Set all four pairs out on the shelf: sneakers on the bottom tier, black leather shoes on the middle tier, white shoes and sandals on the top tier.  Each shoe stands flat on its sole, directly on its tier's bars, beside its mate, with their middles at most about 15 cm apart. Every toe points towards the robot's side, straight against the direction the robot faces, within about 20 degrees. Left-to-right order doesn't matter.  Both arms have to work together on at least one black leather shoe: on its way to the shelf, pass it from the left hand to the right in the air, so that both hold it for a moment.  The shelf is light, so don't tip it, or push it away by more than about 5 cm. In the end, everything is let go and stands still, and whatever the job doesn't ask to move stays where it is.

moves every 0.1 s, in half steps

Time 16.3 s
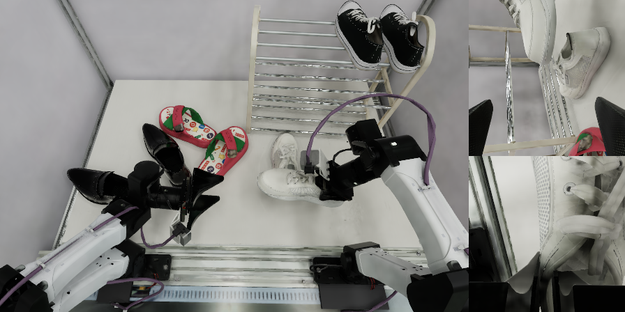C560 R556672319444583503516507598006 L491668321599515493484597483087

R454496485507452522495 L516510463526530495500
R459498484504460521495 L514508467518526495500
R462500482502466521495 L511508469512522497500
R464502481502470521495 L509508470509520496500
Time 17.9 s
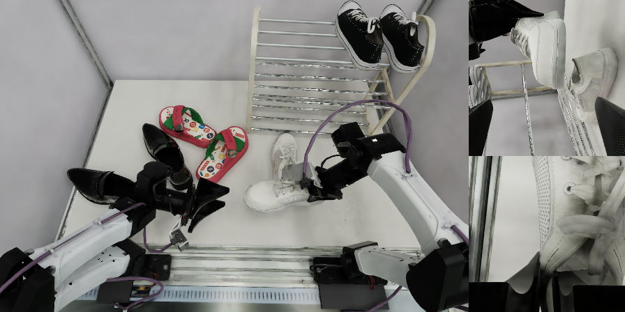C560 R549677318437577489485501599006 L494669315597514479485599499087

R492492488496498505495
R496494493
R501496497
hold
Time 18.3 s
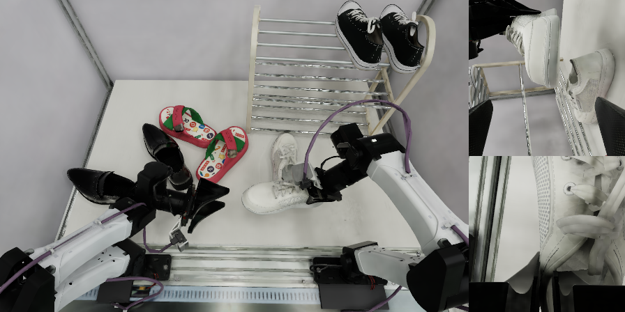C560 R548676317436575487484503599006 L494670315597515479484599497087

R502498503
R501498504
R501498504
R501498504
R501498504 L499498503
R501498504
R501498504
R501498504
R501498504 L510496508
R501498504 L520496513503498501500
R502498503 L540494521506498501500
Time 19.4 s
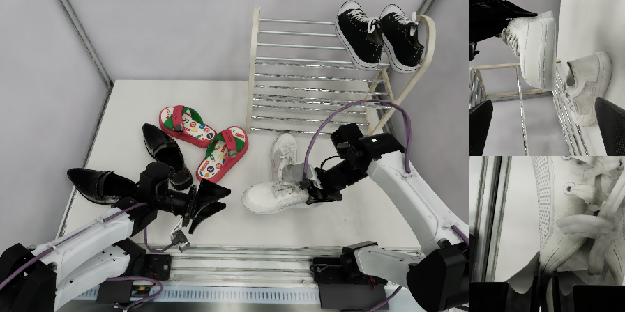C560 R548676317436575487484503599006 L495671314596516478483598497087

R502498503 L556486530507496500500
L564478535509492499500
L566476538509490496500
L565478534508490495500
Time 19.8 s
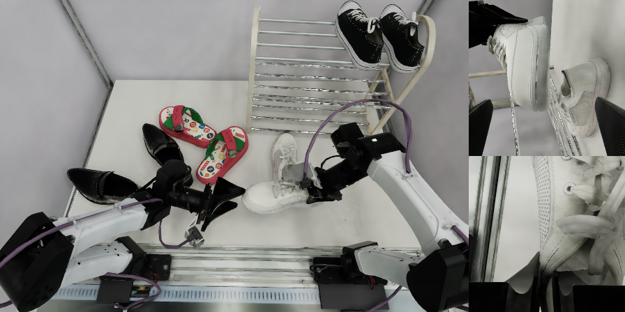C560 R548676317436575487484503599006 L503674316595520476479598496087

L565476534509490492500
L564480528509490492500
L561480524509490492500
L554478520508490490500
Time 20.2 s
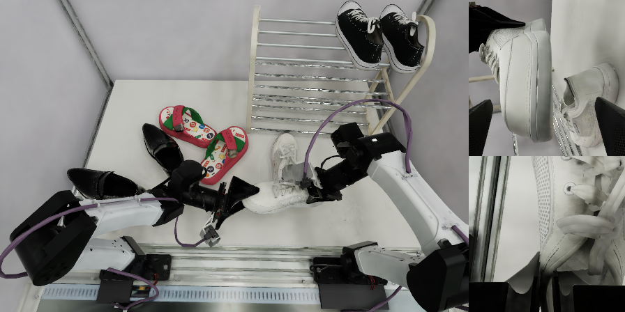C560 R548676317436575487484503599006 L514676317595521477478597498087

L548476519508492490500
L531474518505492489460
L519472518505492489460
L508476516502492492460
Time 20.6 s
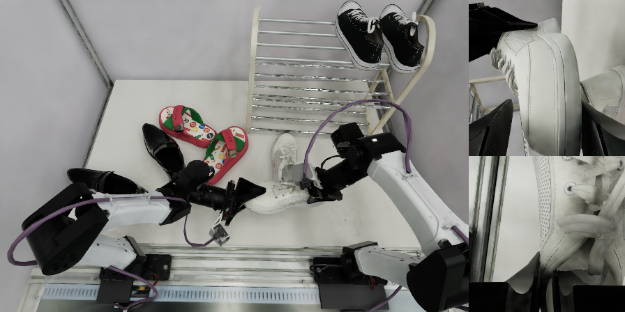C560 R548676317437577488484502599006 L518673318596519478481598501051

R497498499 L503494512499494498460
R497498499 L502494511499494498460
R496498498 L502494511499494498460
R496498498 L502494511499494498490
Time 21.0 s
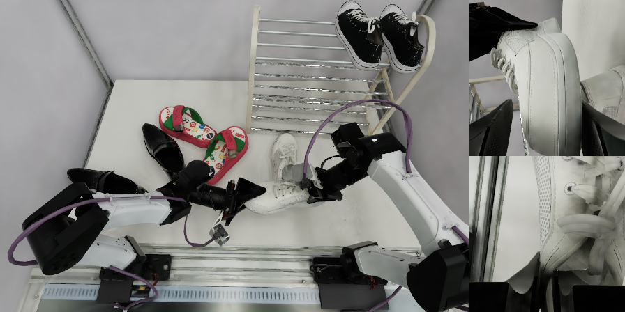C560 R548676317437577488484502599006 L518673319596518479481598501051

R496498498 L501494509499494498490
R497500499499500503530 L501494509
R497500499499500503530 L500494507
R496500498498500501526 L501494504
